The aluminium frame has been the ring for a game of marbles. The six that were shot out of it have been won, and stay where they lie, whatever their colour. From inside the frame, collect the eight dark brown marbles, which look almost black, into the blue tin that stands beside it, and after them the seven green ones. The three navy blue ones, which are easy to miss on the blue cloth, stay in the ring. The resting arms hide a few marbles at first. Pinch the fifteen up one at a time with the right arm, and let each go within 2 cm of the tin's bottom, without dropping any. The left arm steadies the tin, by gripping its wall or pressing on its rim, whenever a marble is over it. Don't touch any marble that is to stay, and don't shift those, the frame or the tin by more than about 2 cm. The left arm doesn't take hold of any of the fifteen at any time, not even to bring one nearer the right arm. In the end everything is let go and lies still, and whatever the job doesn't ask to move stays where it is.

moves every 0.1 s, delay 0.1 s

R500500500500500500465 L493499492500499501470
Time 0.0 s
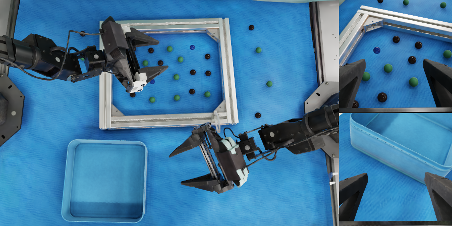C578 R506677255412538473462475589057 L500672323589534529533494406057

R500500500500500500465 L485499485500499502470
R500500500500500500478 L479495475501499502483
R500500500500500500495 L477492471
R500498504500502498500 L475493469501500501500
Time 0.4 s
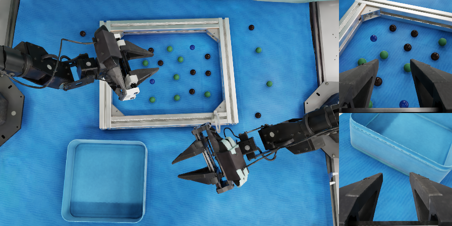C578 R506677255412539473462476589029 L493672314588537530534496406034

R500497509500503496500 L475492470
R501492516500505495500 L475493471501501501500
R501488521500507494500 L475494471
R500487524500508493500 L475494470501502501500
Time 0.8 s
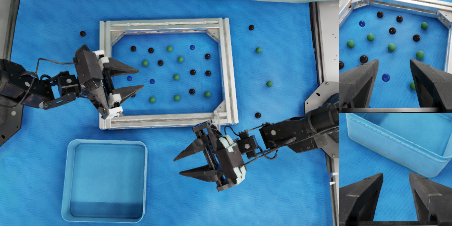C578 R508678259414546477464477590029 L485671305588539529533497406034

R501489525500509492500 L476495469501503501500
R501489525500509492500 L477496469501504501500
R499488524499509493500 L477497469501505501500
R498487524499509493500 L477496469500506501500
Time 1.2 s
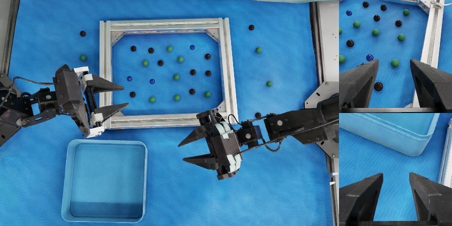C578 R511678268420558486471481594029 L476669291589540524527498404034

R498487524499509493500 L477498469500506502500
R499488524499509493500 L478499468500507502500
R498489523499509492500 L478499467500507502500
R499490524499509492500 L479499467500508502500
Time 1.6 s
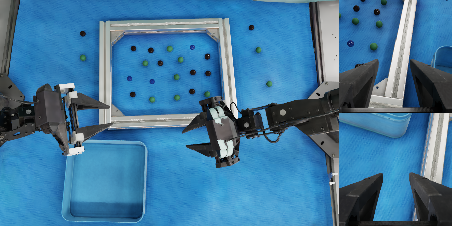C578 R513678275426567493477485596029 L469668281589542517519498402034

R499490524499509492500 L479500467499508503500
R499490524499509492500 L480500467499508504500
R499490524498510491500 L480501466499508504500
R499491524499510491500 L481501466499508504500
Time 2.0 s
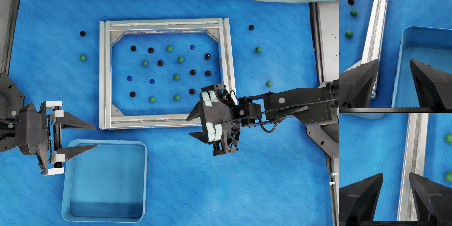C578 R516679282437577499486490598029 L461668268589545507509497400034

R499492524499509491500 L482501464499507505500
R499492524499509491500 L485500463499506505500
R500494524498510490500 L486499461498506505500
R501497523498510488500 L487500461499505506500
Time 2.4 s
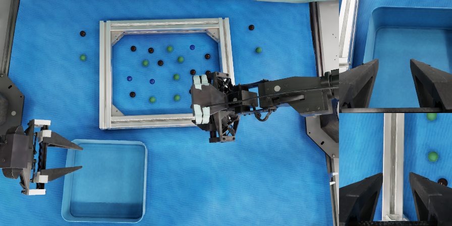C578 R519679291451587505497493600029 L453669255585552498500496400034

R500499523497510488500 L487501460499504507500
R501501523497510487500 L488501459500503508500
R502502523497510487500 L488502459500502509500
R502504522496510486500 L490504459499500509500
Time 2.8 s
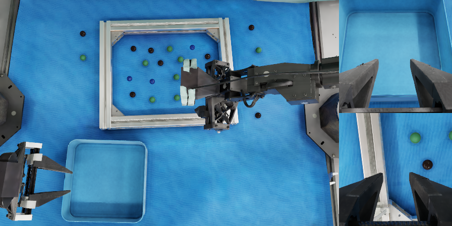C578 R522681297468594506507496600029 L448671242579561495497496400034

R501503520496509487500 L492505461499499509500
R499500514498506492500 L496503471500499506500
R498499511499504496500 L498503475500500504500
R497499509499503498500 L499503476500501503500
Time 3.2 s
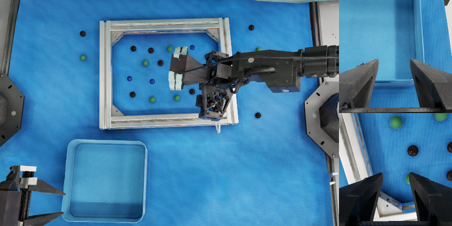C578 R524683301480598505514498599029 L446673233574567496498496400034

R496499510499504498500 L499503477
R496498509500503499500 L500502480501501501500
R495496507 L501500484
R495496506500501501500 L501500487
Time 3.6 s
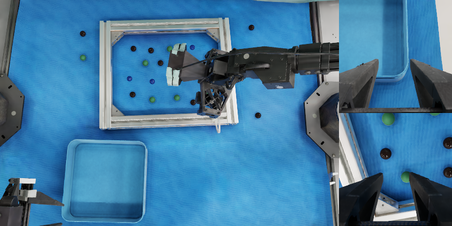C578 R525685303483598505516498599029 L445675228573568497498497400034

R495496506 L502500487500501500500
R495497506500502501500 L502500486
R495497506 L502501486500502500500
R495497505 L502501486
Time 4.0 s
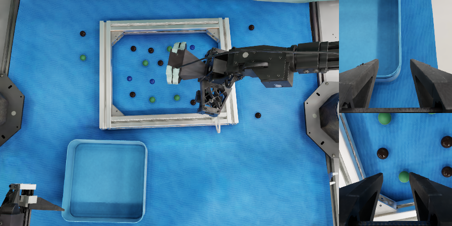C578 R525685304484599505517498598029 L445676226573569497498498400034

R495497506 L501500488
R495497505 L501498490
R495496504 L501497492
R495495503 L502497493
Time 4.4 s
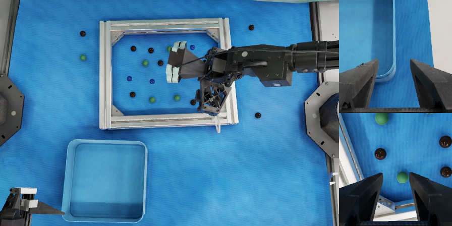C578 R525686304484599505518498598029 L445676224572569497498498400034

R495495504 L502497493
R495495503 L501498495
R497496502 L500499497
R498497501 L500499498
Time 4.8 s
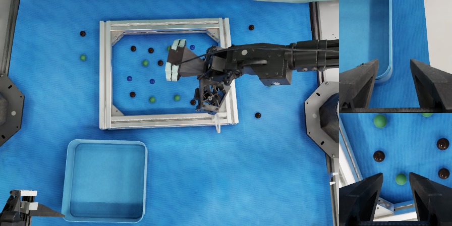C578 R524685305483598505518498598029 L445676223573569496497498400034

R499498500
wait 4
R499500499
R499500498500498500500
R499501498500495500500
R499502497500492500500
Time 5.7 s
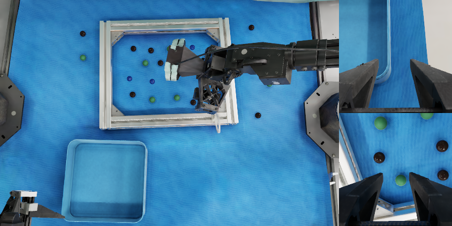C578 R524685305482598505516498599029 L445676223573569496497497400034

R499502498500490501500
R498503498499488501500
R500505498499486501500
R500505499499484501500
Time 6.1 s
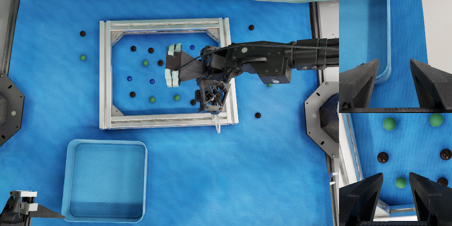C578 R523685304480598501499499600029 L445676223573569496497497400034

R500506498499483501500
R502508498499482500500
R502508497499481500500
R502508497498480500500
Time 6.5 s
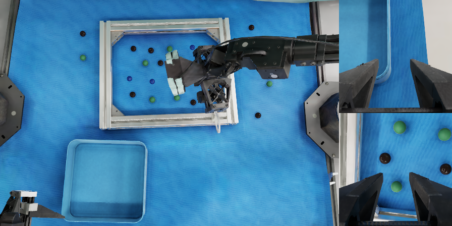C578 R522685304478597495471499596029 L445676223573569496497497400034

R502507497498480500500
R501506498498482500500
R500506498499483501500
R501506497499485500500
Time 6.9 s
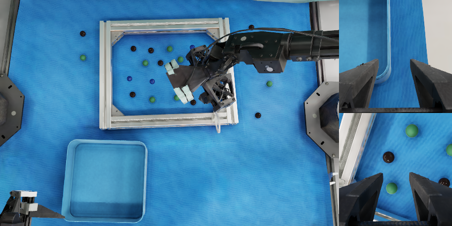C578 R522686304478597489451499587029 L445676223573569496497497400034

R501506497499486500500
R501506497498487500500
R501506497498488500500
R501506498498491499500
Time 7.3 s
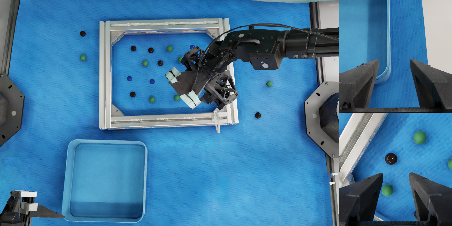C578 R521687303479597485436498577029 L445676223573569496497497400034

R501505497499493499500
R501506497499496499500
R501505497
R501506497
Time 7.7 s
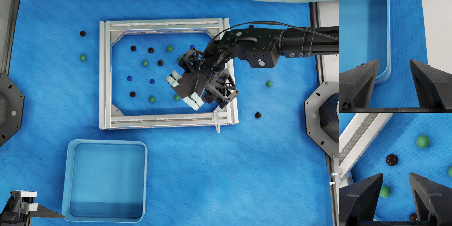C578 R521688303480596483431498572029 L445676223573569496497497400034

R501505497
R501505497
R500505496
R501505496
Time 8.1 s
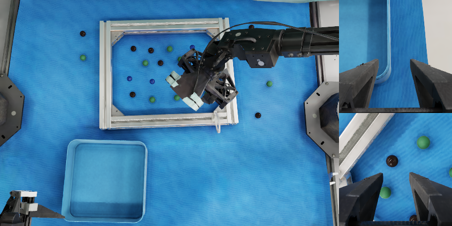C578 R520689303480596483431498572029 L445676223573569496497497400034

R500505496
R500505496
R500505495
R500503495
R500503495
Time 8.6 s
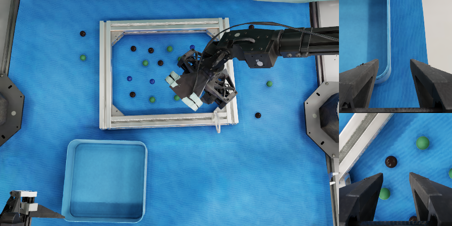C578 R520689303480596483431498573029 L445676223573569496497497400034

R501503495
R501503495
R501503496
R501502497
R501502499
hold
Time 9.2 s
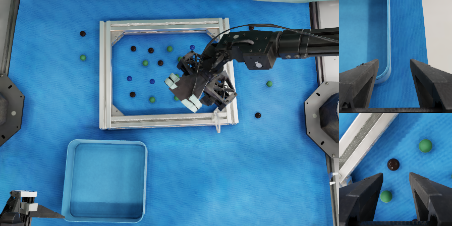C578 R520690302481596482431500572029 L445676223573569496496498400033

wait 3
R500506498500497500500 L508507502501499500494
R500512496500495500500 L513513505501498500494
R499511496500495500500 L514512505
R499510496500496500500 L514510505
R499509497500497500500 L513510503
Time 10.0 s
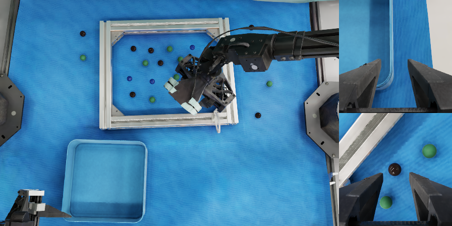C578 R520693301481596481428500569029 L449679223573569497497499400029

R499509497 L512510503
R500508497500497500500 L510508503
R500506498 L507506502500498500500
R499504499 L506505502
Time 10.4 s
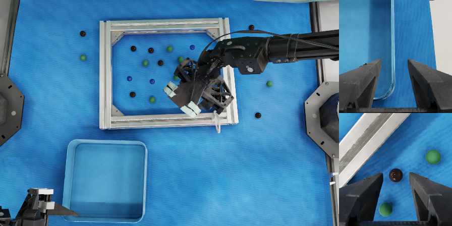C578 R519696300482596480426500568029 L452682224573569498497499400029

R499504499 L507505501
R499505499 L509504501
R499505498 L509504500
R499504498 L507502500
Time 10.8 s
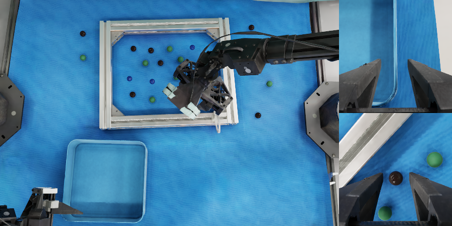C578 R519697300482596480426500568029 L454684225573569499498500400029

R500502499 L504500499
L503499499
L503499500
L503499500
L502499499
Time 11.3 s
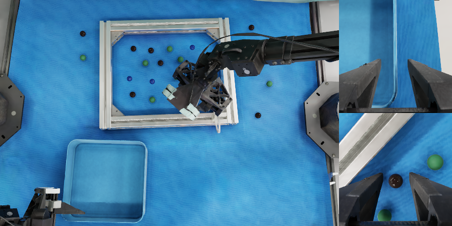C578 R519698300482596480426500567029 L454685224573569498498500400029

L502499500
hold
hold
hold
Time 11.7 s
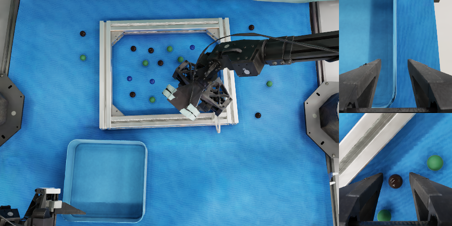C578 R519698300482596480426500567029 L455685224573569499499499400029

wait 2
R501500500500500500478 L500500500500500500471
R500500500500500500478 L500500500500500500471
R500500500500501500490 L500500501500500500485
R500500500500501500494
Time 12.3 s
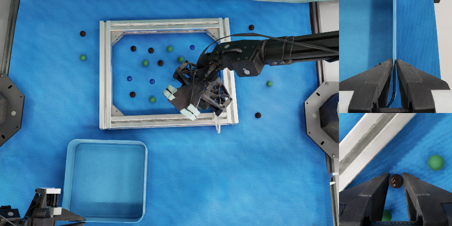C578 R519698299482596480426500567014 L455685224573569499499499400003

R500500500500500500494
R500500500500500500494
R500492500
R500485500
R498474499
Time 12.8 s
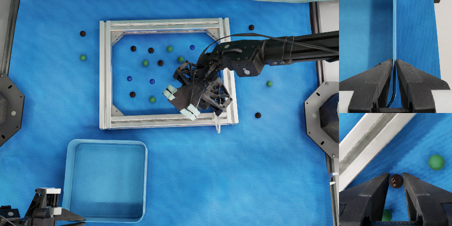C578 R520697299483597480426501567014 L455685224573569499499499400003

R494467499
R491468499
R489472497501500503490
R488476497501500503490
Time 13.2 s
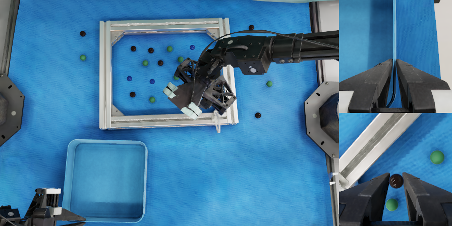C578 R520689298485597480426502567014 L455685224573569498499499400003

R488478497501500503490
R488480498501500503490
R489482498501500503490
R489482499500500504490
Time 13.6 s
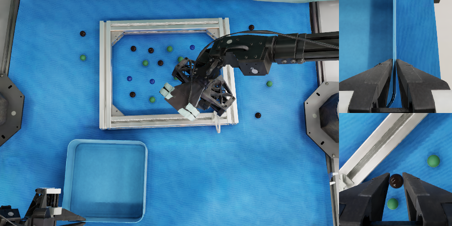C578 R518686297485597480426502567014 L455685224573569498499499400003

R490482499500500504490
R490482499501500503490
R490484499501500503490
R492487499501500503490
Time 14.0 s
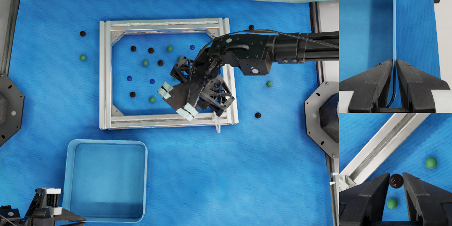C578 R517684296485597480426502567014 L455685224573569498499499400003

R492488501501500503490
R493489502501500503490
R493490502501500503490
R493489501500500504490
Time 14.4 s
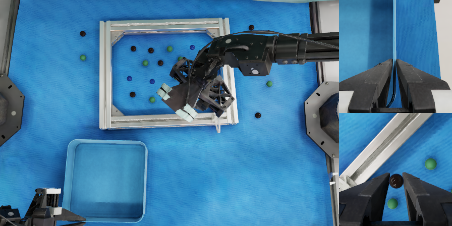C578 R517683296484597480426501567014 L455685224573569498499499400003

R494491501
R496495501
R498498501
R499499501
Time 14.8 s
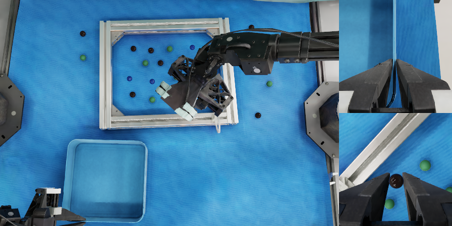C578 R515682296482596480426500567014 L455685224573569498499499400003

hold
hold
hold
hold
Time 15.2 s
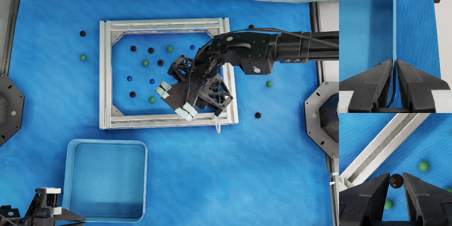C578 R515681296481596480426500567014 L455685224573569498499499400003

R494495492500501500490
R488491484
R482490474499505499490
R479491467498508498490
R478495466498511498490
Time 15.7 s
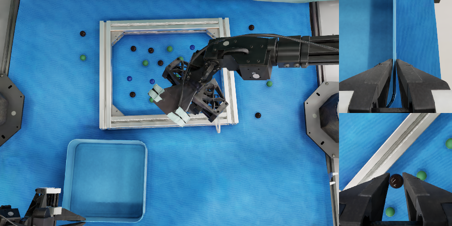C578 R509676290479596480431500572014 L455685224573569498499499400003

R478500466497513498490
R478502468497515498490
R477503468497516498490
R477505467497517498490
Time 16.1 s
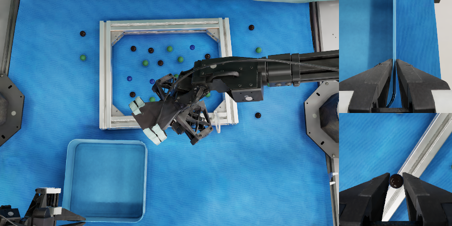C578 R501674277476595481449504586014 L455685224573569498499499400003

R477506467497518499490
R477507467497518499490
R476507467497518499490
R476508467497517499490
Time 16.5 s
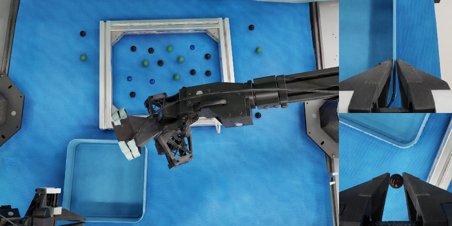C578 R493675266473595483471508595014 L455685224573569498499499400003

R476509467497517499490
R475510468498516500490
R476510467498515500490
R476512467498513500490
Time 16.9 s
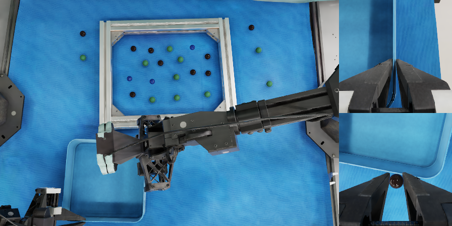C578 R485677255469594486493512599014 L455685224573569498499499400003

R477513468498511499490
R478516468500507499490
R478517469500504500490
R481521471
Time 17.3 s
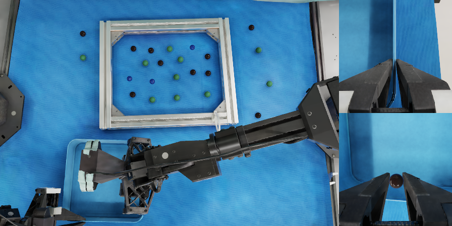C578 R477682245469594487502514599014 L455685224573569498499499400003

R483522475
R488519483
R492518488
R494517492
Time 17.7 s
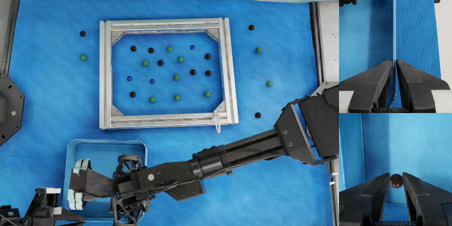C578 R473688239469594487502514599014 L455685224573569498499499400003

R495517494
R497515494
R497511495
R498510495
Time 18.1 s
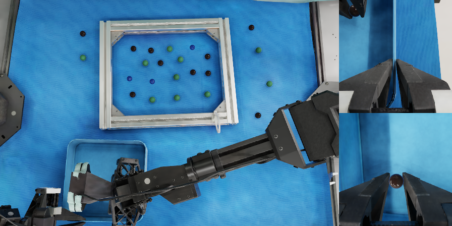C578 R472692239469594487503514599014 L455685224573569498499499400003

R498510496
R499511496
R499511497
R500509496
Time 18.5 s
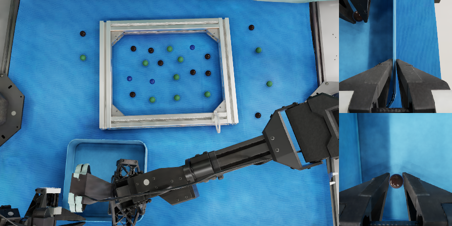C578 R472695238469594487503514599014 L455685224573569498499499400003

R501506497
R501505497
R501505497
R501504497
R501504497
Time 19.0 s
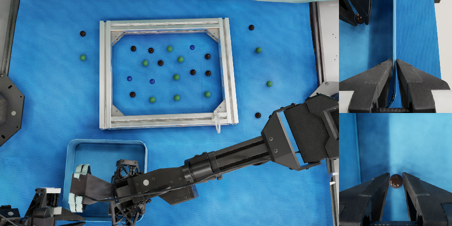C578 R472695238469594487502514599014 L455685224573569498499499400003

R501502498
hold
hold
hold
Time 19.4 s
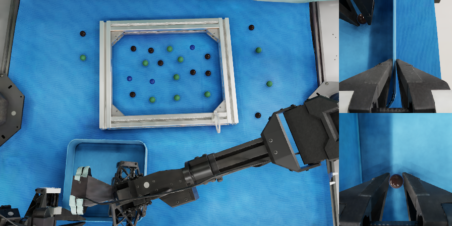C578 R472696237468594488502514599014 L455685224573569498499499400003

hold
R500501500501500500514
R500501500501500499509
R500500500500500499506
hold
R498497500
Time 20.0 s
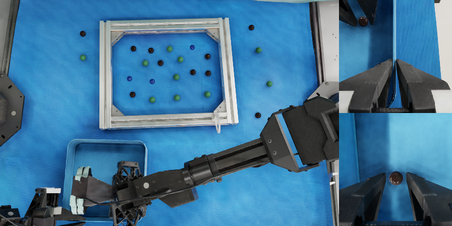C578 R472697238470595488502513599023 L455685224573569498499499400003

R499497500
R499487502
R500476504
R500465511
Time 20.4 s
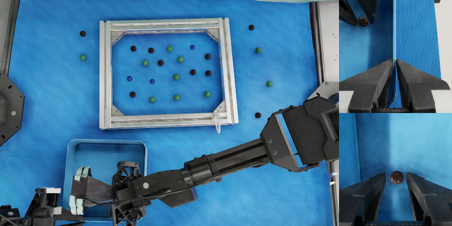C578 R473695238472595489502512599023 L455685224573569498499499400003

R499455517
R498454528500501503500
R499460537501502502500
R502470543502502500500
